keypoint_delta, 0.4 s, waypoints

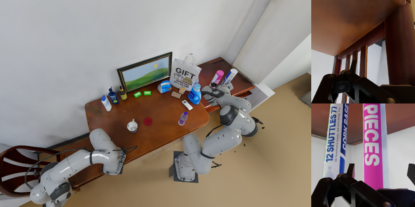R 631 991 840, 25 53 81, -95 0 30, 88. L -907 1501 -11, -55 65 52, -55 18 -81, 89. Camera 1244, 2 85 52, 100 -2 0

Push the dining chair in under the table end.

R500500500505500499496500501 L503494546500498507505498503
